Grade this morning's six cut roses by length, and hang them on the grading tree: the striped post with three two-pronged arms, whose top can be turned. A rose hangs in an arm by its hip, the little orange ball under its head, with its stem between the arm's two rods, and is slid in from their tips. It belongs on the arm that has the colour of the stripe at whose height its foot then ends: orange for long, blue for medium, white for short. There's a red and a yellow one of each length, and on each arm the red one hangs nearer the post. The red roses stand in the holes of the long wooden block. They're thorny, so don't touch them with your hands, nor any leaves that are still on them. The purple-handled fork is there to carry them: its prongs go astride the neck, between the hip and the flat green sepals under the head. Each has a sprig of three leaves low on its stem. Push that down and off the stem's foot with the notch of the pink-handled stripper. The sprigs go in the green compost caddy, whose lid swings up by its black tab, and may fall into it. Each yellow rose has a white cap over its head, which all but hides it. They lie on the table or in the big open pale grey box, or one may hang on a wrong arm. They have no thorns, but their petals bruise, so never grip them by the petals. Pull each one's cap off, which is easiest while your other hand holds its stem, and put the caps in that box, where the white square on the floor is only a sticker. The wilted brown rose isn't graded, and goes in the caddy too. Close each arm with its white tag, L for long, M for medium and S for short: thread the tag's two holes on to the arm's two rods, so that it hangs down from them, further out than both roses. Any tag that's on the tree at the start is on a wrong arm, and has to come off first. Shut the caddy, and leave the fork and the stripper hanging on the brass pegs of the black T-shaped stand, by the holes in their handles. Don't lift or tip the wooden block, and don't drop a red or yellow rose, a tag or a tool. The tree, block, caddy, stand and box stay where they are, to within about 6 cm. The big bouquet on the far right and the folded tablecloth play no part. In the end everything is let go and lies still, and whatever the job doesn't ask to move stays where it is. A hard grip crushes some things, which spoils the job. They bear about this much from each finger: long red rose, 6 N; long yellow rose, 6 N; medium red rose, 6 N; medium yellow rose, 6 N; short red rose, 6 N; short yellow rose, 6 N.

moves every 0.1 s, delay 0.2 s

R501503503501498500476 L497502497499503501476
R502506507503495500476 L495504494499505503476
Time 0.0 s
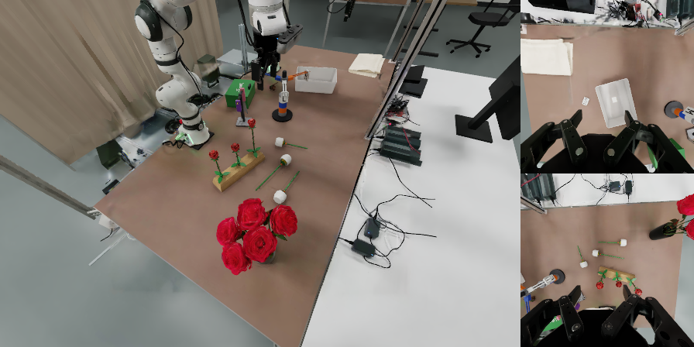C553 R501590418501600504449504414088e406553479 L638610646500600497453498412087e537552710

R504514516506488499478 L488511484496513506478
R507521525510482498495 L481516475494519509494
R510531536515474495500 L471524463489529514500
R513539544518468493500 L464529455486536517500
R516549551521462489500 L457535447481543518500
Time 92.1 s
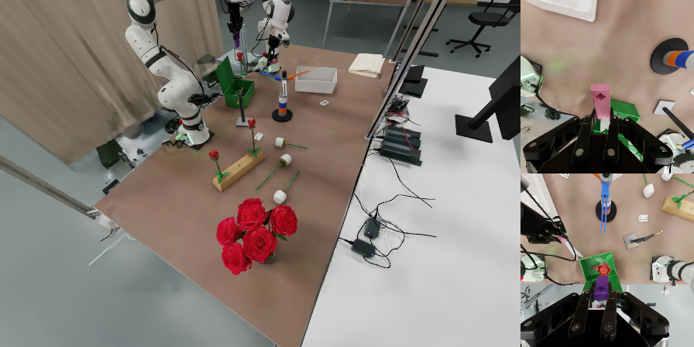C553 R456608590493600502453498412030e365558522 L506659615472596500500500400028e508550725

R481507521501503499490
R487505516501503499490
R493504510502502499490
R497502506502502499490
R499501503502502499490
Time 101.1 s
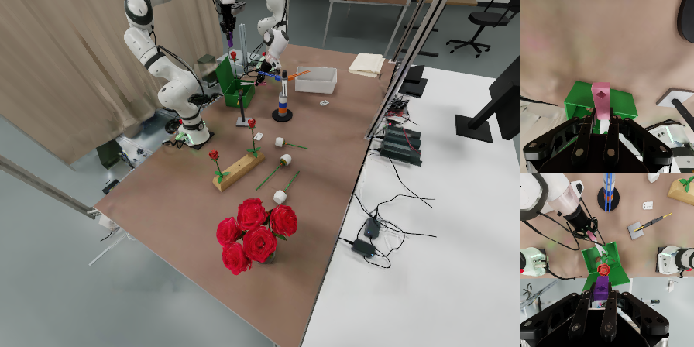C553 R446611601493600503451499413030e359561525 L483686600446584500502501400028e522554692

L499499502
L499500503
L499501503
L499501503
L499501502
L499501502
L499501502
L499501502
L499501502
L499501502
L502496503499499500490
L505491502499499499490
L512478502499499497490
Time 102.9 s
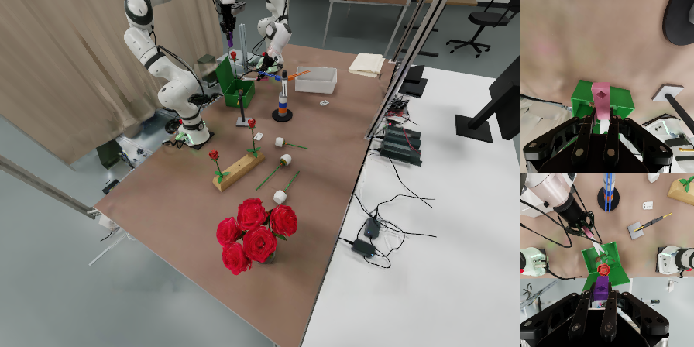C553 R446611601493600503451499413030e359561525 L488676601447585499500499400028e520552700

R515496470 L531473525502499498490
R521496456 L535472530502499499490
R525496441 L534475530
R527497432498499500490 L531477527
R526498428497498500490 L523485521500501498490
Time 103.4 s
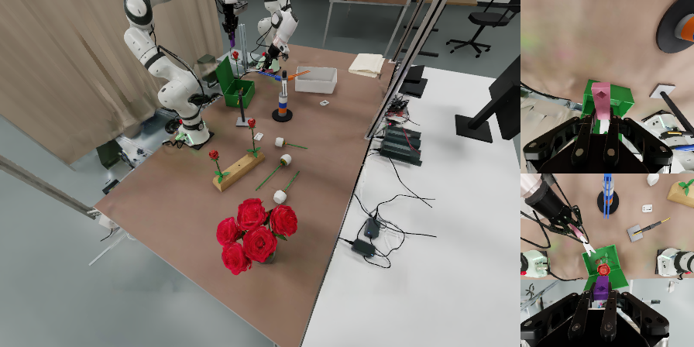C553 R451610595493600505451501413030e360560524 L497664607446584499501499400028e516550711

R524499428497497499490 L517491515
R523501429497496499490 L512498509
R522502430497496500490 L509502505501501497490
R523503430497495500490 L508503503501501497490
R524504431498495500490 L507503503501501497490
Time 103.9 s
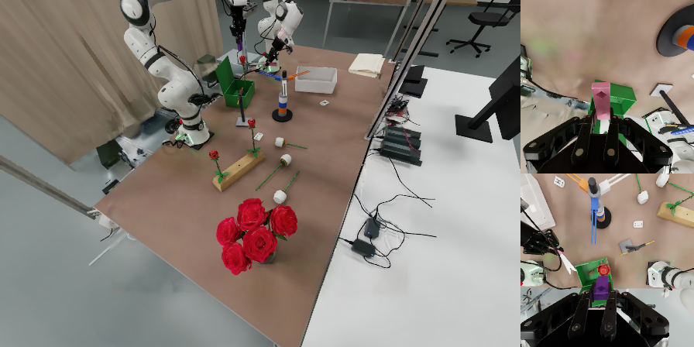C553 R464607570493600505453501412030e361558521 L503658613445583498501498400028e513549719

R527505432498493501490 L507503502501501497490
R530506432498492501490 L508503502501500497490
R534507434499491501490 L508503502501500497490
R537508436499490501490 L508503502501500497490
R540509438499489502490 L508503502501500497490
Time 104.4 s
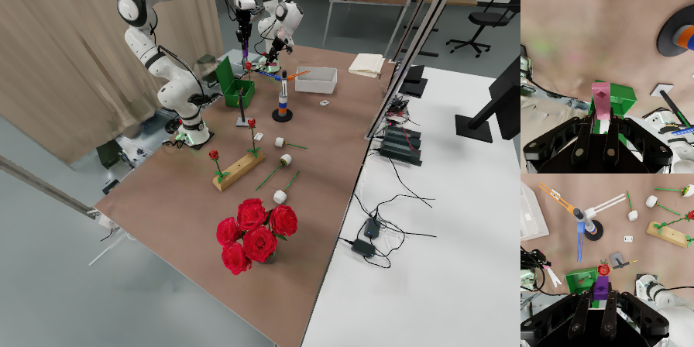C553 R474606544494600503459500409030e364557518 L503658613445583498501499400028e513549719

R542510439499489502490 L508503502501500497490
R545510442499489502490 L507502501
R548508444500489502490 L504501500
R551508446500489502490
R553509447500489502490
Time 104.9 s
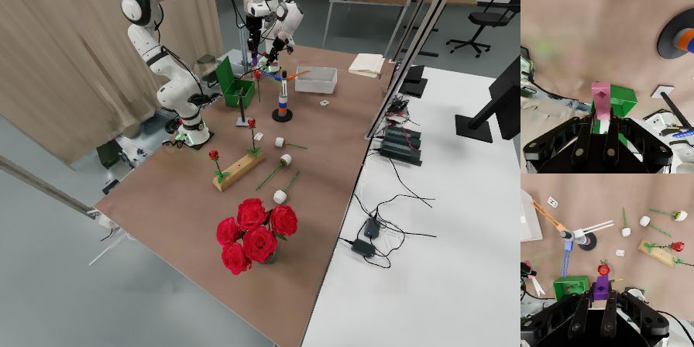C553 R488607520495600501470500404030e374553513 L504658614446584499500499400028e513549719

R555511449500489502490
R557513451500488503490
R557515455500489503490
R558517458500489502490
R553517467500490502490
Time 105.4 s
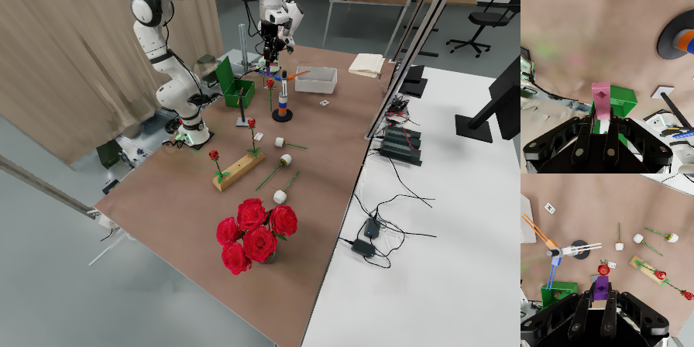C553 R505609499495600501482500402030e390550503 L505658614447585499500499400028e513549719

R546516474500491502490
R534514490500494502490
R524511502499495501490
R515510515498496501490
R509509523498496501490
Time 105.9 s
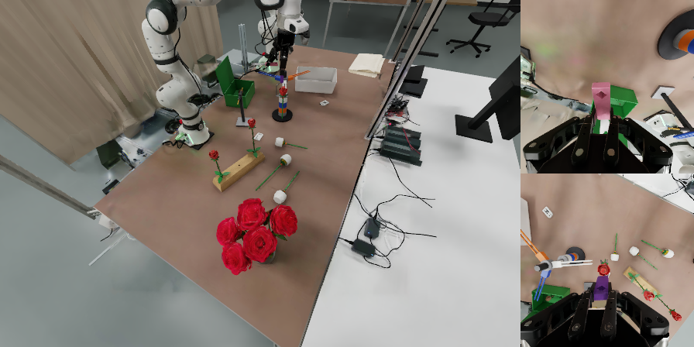C553 R520613486494600502490501400030e405551492 L504658614447585499500500400028e513549719

R506509525497497501490
R506509522497499501490
R505510515
R505510509
R505510505
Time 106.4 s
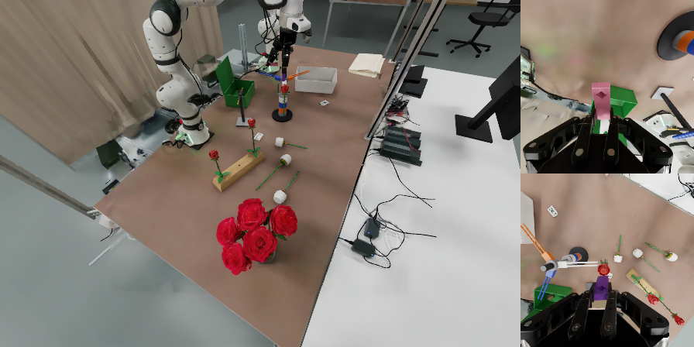C553 R522613492494600502493501400030e407552492 L504658614447585499501499400028e513549719

R505510504
R505510504
R505509504
R505508504
R503505502
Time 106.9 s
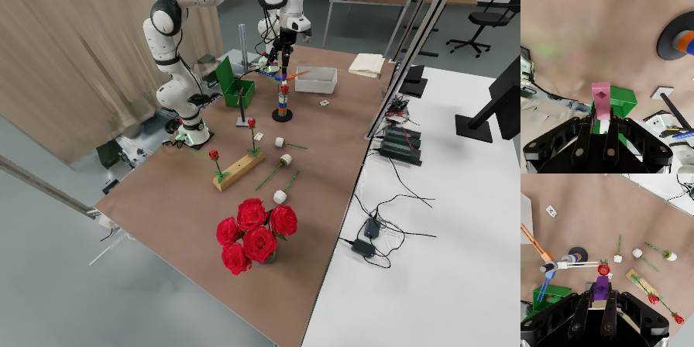C553 R523614493494600500493500400030e408552492 L505658614447585499501499400028e513549719

R502502500
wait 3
R501500503
R502501505
R503502509
R503503511
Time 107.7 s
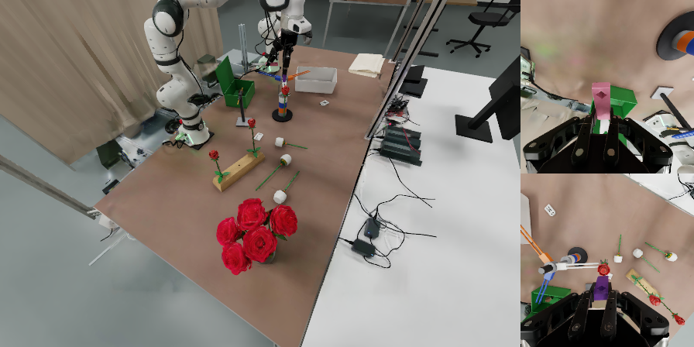C553 R523616494493600499493499400030e409552491 L505658614447585499501499400028e513549719

R503503513
R503502514
R502501515
R502500515
R502500513
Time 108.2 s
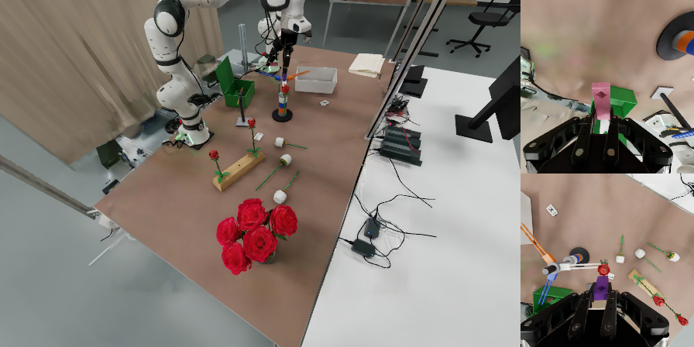C553 R524616498493600499493499400030e410553492 L505658614447585499501499400028e513549719

R502500511
R502500506
R501500503
hold
hold
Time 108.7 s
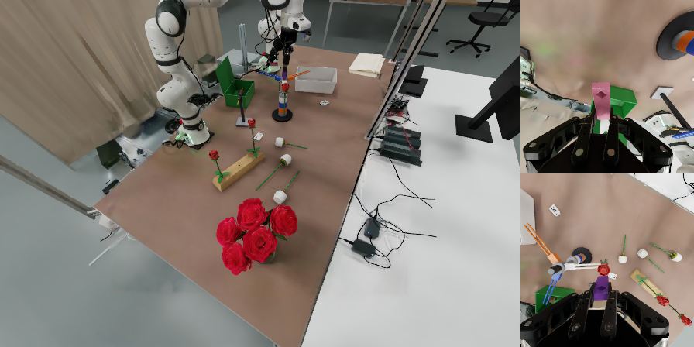C553 R524616503493600499493499400030e410553492 L505658614447585499501499400028e513549719

hold
R501500507
R502500513
R502500522
R502500528
R502500531
R501500532
R501500531
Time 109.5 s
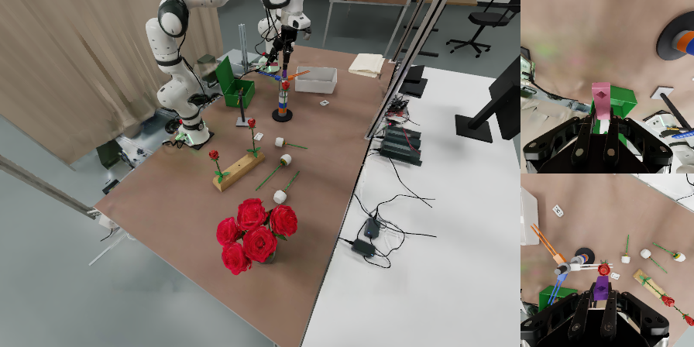C553 R525616509494600499493499400030e411553492 L505658614447585499501499400028e513549719

R501500530
R501500526
R501501522
R501503515
R500505510
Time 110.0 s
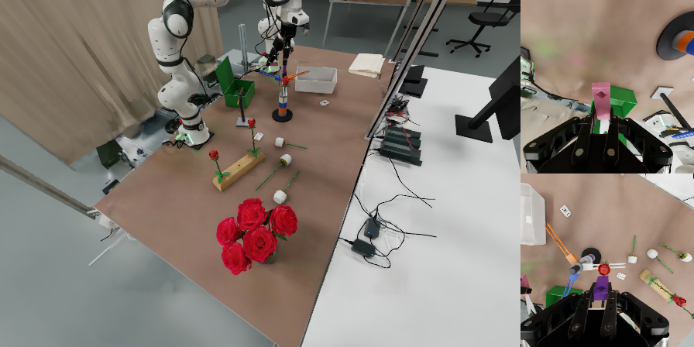C553 R526616521494600499493499400030e414554493 L505658614447585499501499400028e513549719

R500506505
R499505502
R499504501
R499502501
R496502501
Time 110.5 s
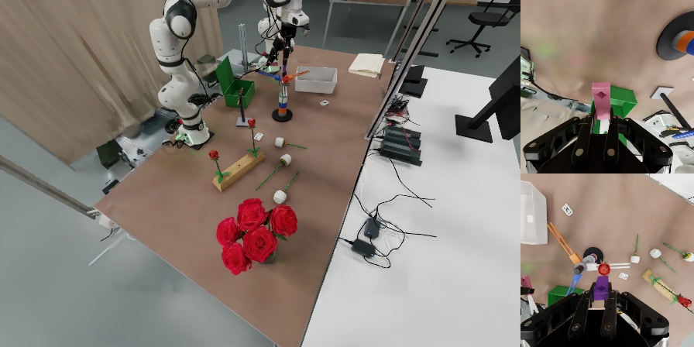C553 R526618524493600500493499400030e416555493 L505658614447585499501499400028e513549719

R493502501
R488502501
R483502501
R478502502
R474501502
R469500501
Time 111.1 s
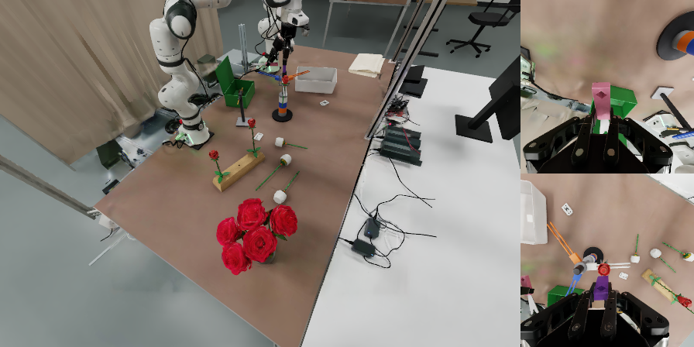C553 R526618524493600499493499400030e415554494 L505658614447585499501499400028e513549719

R466500500
R468500497
R472501495
R479502494
R485502494
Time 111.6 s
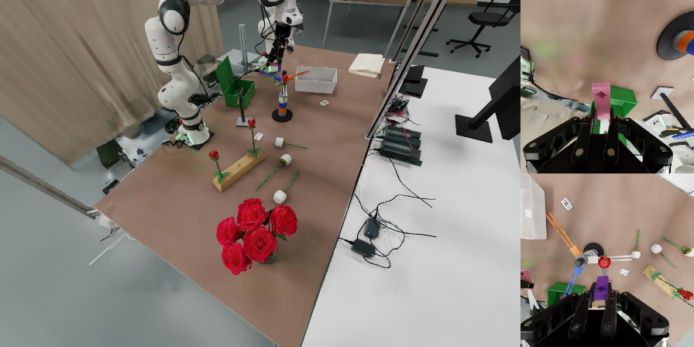C553 R519618527492600498493498400030e409552496 L504658613447585499501499400028e513549719

R488503495
R490502495
R491502495
R491501496
R491501496
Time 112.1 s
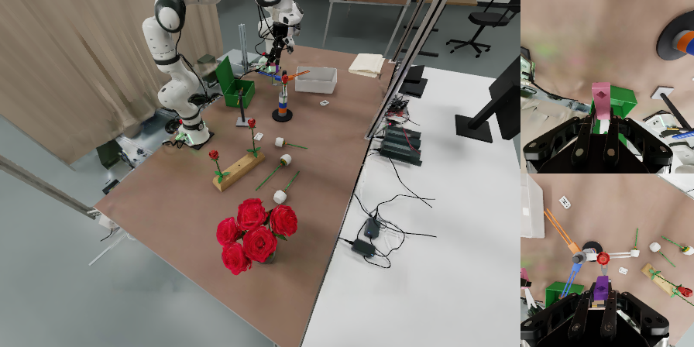C553 R516618526493600497492497400030e405552498 L504658613447585499501499400028e513549719

R491501497
R491501497
R491501497
R491501497
R491501497
R492500496
R493500496
R496499498
R498500500
